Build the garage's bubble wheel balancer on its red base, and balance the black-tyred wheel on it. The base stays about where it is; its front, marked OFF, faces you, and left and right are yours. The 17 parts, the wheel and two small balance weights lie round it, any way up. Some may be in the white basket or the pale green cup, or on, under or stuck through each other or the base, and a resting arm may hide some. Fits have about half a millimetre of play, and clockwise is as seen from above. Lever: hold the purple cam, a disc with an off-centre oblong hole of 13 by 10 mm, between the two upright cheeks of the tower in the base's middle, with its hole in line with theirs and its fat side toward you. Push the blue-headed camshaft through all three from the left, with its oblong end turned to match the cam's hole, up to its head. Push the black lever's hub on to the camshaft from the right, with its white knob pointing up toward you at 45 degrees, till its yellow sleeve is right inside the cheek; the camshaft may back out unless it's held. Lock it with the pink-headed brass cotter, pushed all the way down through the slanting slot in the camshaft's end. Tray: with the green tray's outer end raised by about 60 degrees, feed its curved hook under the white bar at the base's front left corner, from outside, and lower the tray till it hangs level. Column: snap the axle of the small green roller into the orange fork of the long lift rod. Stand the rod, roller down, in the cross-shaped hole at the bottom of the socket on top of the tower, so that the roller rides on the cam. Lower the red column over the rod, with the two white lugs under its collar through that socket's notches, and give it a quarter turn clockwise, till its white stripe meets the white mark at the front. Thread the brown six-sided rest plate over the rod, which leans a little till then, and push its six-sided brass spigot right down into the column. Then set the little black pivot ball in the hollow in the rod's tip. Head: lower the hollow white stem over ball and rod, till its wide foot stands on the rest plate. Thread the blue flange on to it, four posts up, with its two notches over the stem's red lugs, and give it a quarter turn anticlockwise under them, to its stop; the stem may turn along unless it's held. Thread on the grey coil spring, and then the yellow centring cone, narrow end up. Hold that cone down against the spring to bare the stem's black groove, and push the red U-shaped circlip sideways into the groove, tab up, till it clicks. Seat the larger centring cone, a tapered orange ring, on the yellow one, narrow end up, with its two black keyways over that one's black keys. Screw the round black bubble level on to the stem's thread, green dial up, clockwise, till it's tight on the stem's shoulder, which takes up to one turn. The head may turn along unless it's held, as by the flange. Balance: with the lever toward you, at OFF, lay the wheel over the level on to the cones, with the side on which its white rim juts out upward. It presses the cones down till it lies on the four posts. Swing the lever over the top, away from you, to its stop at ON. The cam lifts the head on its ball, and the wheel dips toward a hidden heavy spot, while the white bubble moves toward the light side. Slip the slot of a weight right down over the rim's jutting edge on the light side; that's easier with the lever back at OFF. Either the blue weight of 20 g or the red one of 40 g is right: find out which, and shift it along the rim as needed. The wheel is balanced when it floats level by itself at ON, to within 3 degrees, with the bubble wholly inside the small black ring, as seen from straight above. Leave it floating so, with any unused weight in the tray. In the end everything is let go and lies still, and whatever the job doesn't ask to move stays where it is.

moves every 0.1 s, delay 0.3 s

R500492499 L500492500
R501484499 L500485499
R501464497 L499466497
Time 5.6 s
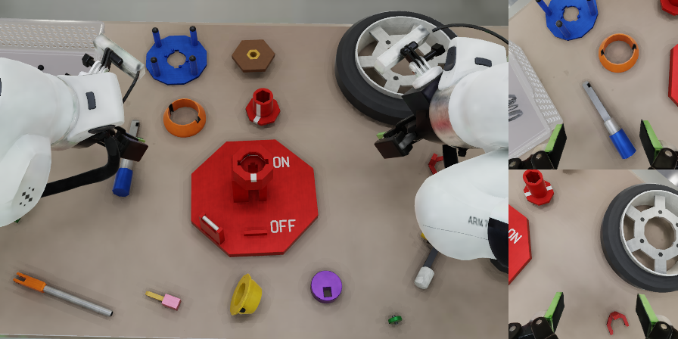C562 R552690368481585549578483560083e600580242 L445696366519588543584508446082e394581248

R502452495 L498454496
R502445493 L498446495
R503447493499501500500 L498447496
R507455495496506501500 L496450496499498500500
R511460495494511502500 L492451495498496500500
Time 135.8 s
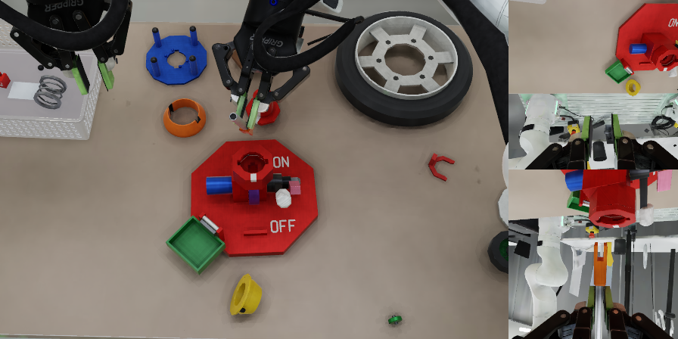C562 R494665352470542415595501467010e579619315 L455645347514597479599488509023e405583251

L535493484525509500500
L536493488525509500500
L537494496524509500500
L538494502524509500500
L536496510524509500500
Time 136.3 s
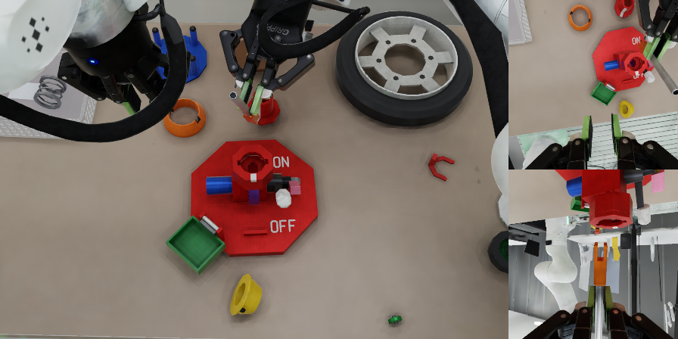C562 R494664353469542415594500466010e579622317 L472640338513598518599490488023e410587223

L533497514523509500500
L522499513516506500500
L513499510510504500500
L504498506505501500500
L501499502
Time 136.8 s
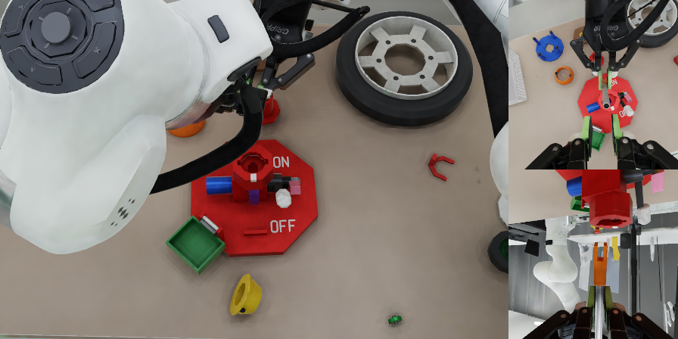C562 R494664353469542415594499466010e579623317 L491638343519582553595498469023e411592211

hold
hold
hold
hold
hold
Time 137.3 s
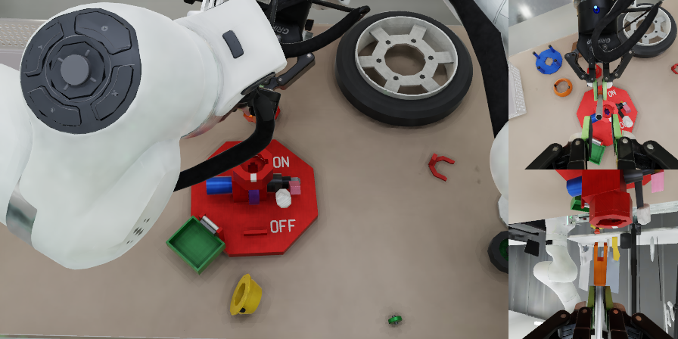C562 R494664353469542415594499466010e579623317 L491638344519581556595499469023e411593210

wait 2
L499503501501501500500
L499505501503502500500
L500511504504502499500
L502514505504502499500
L503514508
L505512509
L504508508
L503505505
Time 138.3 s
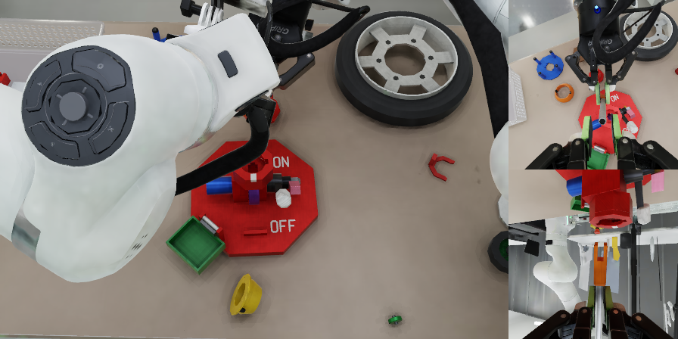C562 R494664353469542415594499466010e579623317 L491643346521577560594500467023e411593210

L502502501
hold
L501501501500500500477
L501501501500500500477
L501501501500500500479
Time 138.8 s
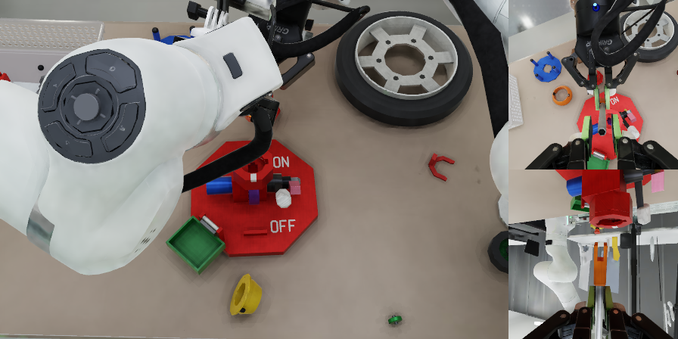C562 R494664353469542415594499466010e579623317 L492645348521578559594500466023e412592212

L501500500500500500488
L501500500500500500489
L501500500500500500489
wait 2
R500500499500500500514
R500500499500500500511
R500500499500500500511
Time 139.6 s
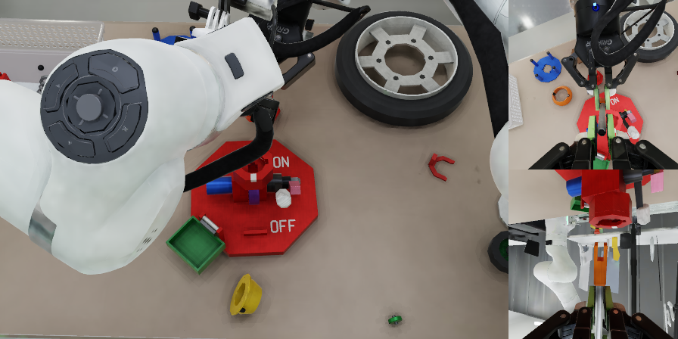C562 R494664354469542415594499466010e579623317 L492645348521578560594500466011e413592212

R500500500500500500505
hold
hold
hold
hold
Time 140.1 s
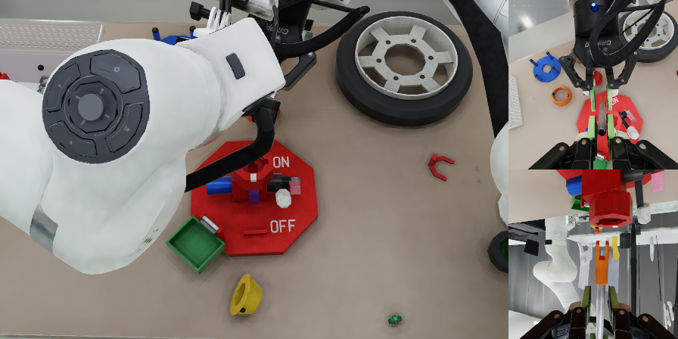C562 R494664354469542415594500466021e578625318 L492645348521578560594500466011e413592213

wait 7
R502498505
R504495510
R511492519500500500513
R517491525500500500513
R532502516500499500511 L501500501498500498490
R542514502 L501501502496499496490
R547524483502498500500 L504501505490496490490
R547527473504497500500 L506501508485494486490
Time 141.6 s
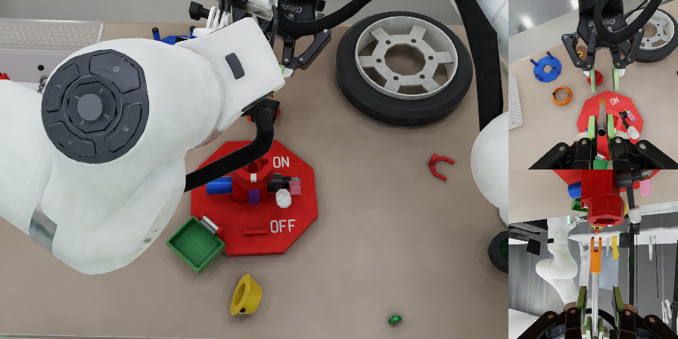C562 R504663362469542414594500466034e581625318 L492645348522578559594498467011e412590215

R543534464508492499500 L507500510482494483490
R540536462512489499500 L507501509482493482490
R537534460514487499500 L508501508482493482490
R536533458514486500500 L508500508482493483490
R534535456514486500500 L508500509482493482490
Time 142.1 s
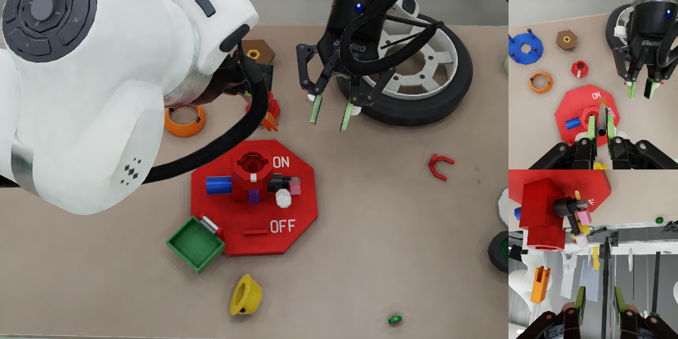C562 R525677349479551416597503477034e590607307 L494646352536584541593468482011e409586225

R531535455515486499500 L507500510482492482490
R527533451515486499500 L508500508483492482490
R524533450515485500500 L508499509483493482490
R516532450514486500500 L508500510482493482490
R509529450514487499500 L507500511482493482490
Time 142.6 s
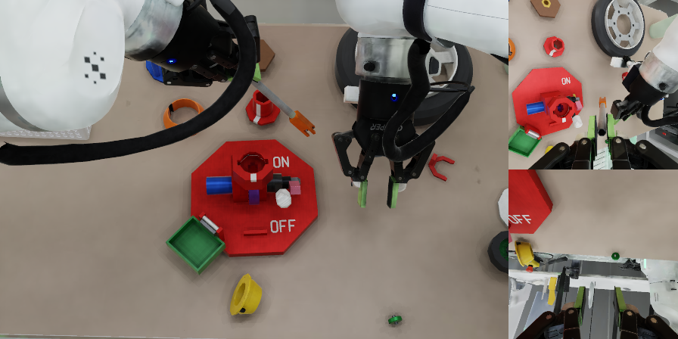C562 R542693326500571430600504504034e590589283 L497647357558579521579439511011e405582239

R502519463510491499500 L507499510483493482490
R499511476507494500500 L507498509483492482490
R499504493502498501500 L507499509483493483490
R500502498 L506500510483493483490
L505499508488495487490
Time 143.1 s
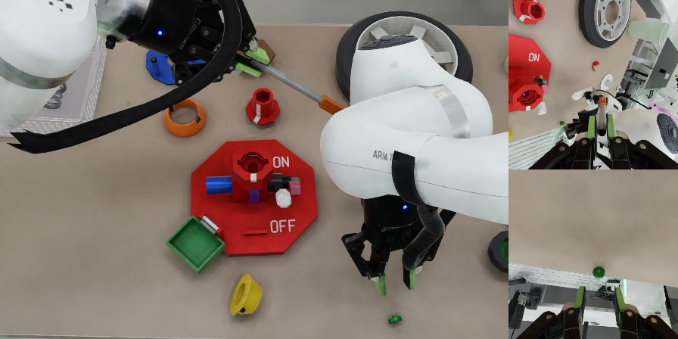C562 R546705305513584447597501525034e588581258 L501647362581558506549427547011e403581252

L504499506493497492490
L503497502497498497490
L501499501
hold
hold
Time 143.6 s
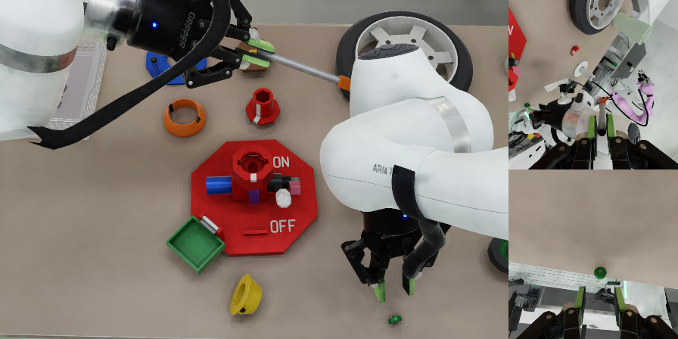C562 R546705304512584447597501525034e588581256 L502647365589546503535429561011e403581257

hold
hold
hold
hold
R501504498
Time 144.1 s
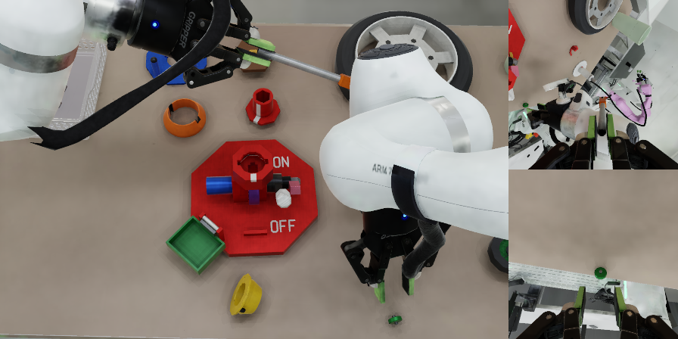C562 R546705304513584447597501525034e588581257 L502647365589546504534429561011e403581257

R502508496499500499500
R503517491498501499500
R503522488
R503521488499500500500
R502515489
R500509493
R500506495
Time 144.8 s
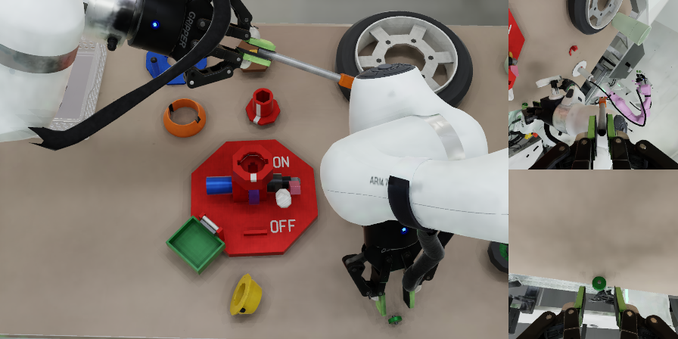C562 R548713300513582445597501525034e588581259 L502647365589546504534429561011e403581257

R499503497
R499501499
R500500499500501500466
R500500499500501500466
R500500499500501500468
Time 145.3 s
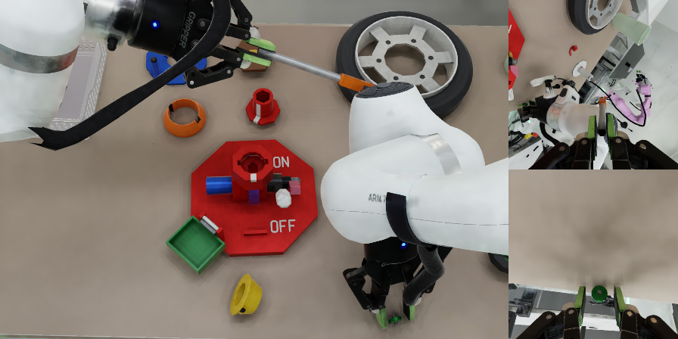C562 R548716298514582445597501525033e588581260 L502647365589546504534429561011e403581257

R500500499500500500477
R500500499500500500481
R500500499500500500481
R500500499500500500481
hold
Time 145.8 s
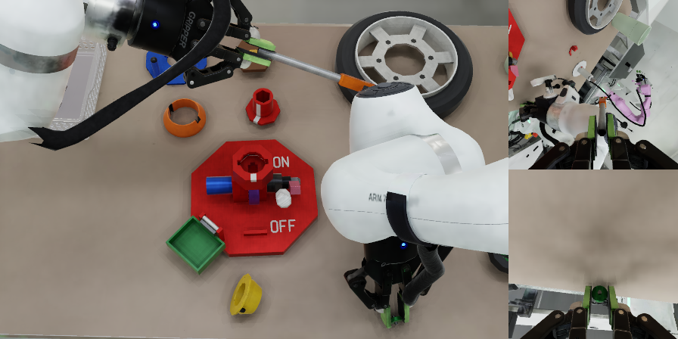C562 R548716298513582445597501524019e588581259 L502647365589546504534429561011e403581257

R500495500 L499501499500499499490
R500490500 L499503498500498498490
R499479505501500504490 L498505496501498497490
R498471509503499508490 L498505496501498497490
R497470518506498516490 L499502498
R496474524508497521490
R496478528509498524490
R496478528510497525490
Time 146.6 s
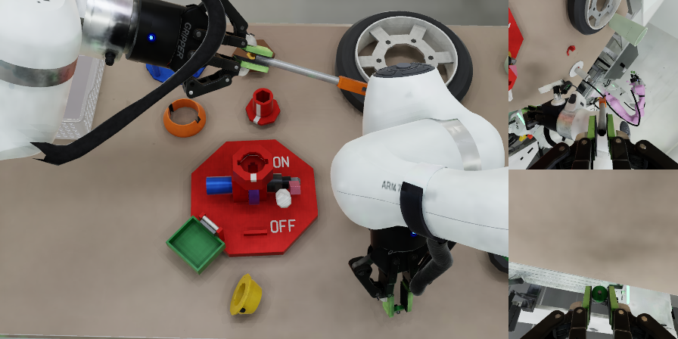C562 R546704304500587451595515527019e590580249 L502649363591542507529427562011e403581255

R495477528510497525490
R495477528510497525490
R495477529510497525490
R494477529510497525490
R494476528510497525490
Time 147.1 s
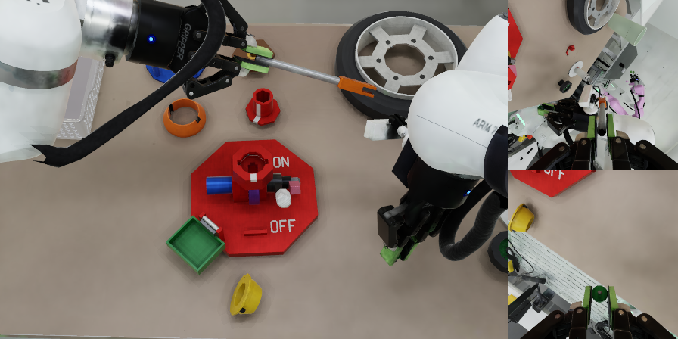C562 R544691320461586467578550538019e595580239 L502648363591542507529427562011e403581255

R494476529510496525490
R494476530510496525490
R494476531509497525490
R494475530509497525490
R494475530510496525490
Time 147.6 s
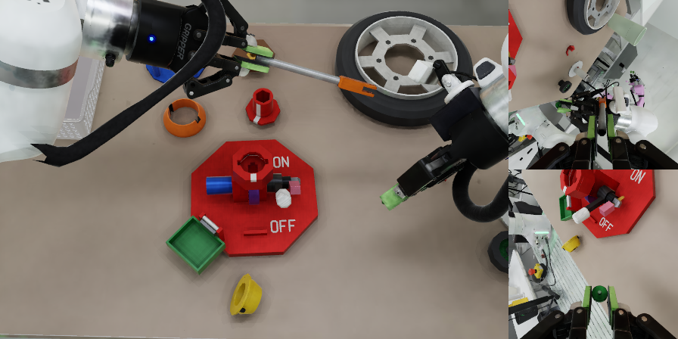C562 R541680333430568478550569553019e599580243 L502648363591542507529427562011e403581255

R494475530510496525490
R494476530510496525490
R496476530510497525490
R496477529509497524490
R497483521506497517490
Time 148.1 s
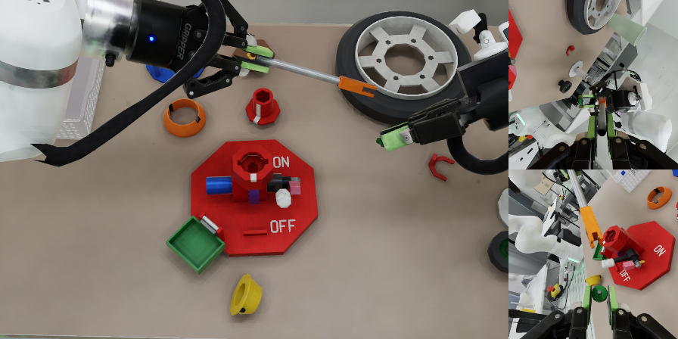C562 R538666349407532483512572569019e600580258 L502648363591542507529427562011e403581255

R499489514504498510490
R500494505503499504490
R501497501
hold
hold
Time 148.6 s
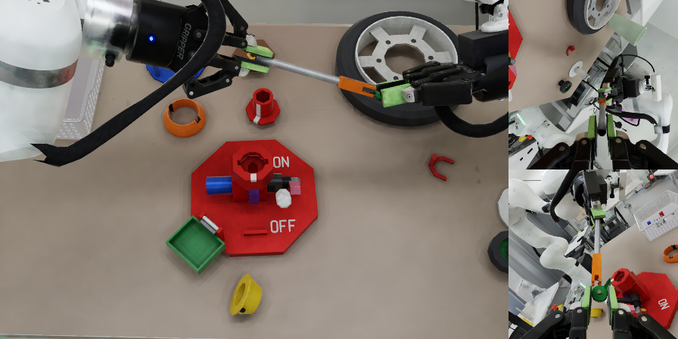C562 R537659358402508482492564576019e600583273 L502648363591542507529427562011e403581255

hold
R502500499499500500490
R503499499498500499490
R501499498
R499498498498500500490
R497498499
R496498500
